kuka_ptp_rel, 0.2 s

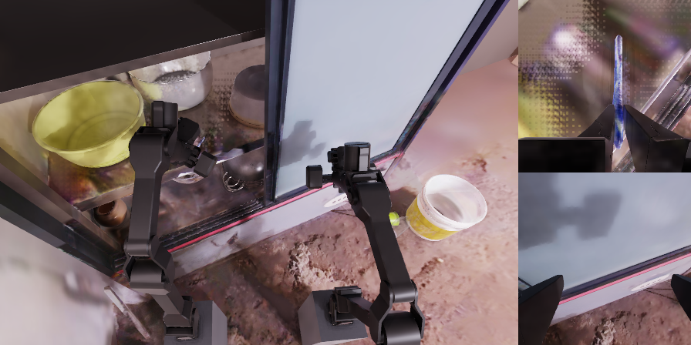R joints -1 69 73 -44 -1 1, 349 -230 276, 76 1 -66, 0 -100 -1, 86. L joints -6 99 122 -76 3 27, 403 181 331, 59 -12 -80, -48 -85 -23, 6. Camera -98 18 932, 57 -4 -82, -8 -100 -1

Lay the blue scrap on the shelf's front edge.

L: PTP_REL {A1 -0.66, A2 4.29, A3 6.13, A4 -3.21, A5 -1.58, A6 0.22}
L: GRIP(0.9)
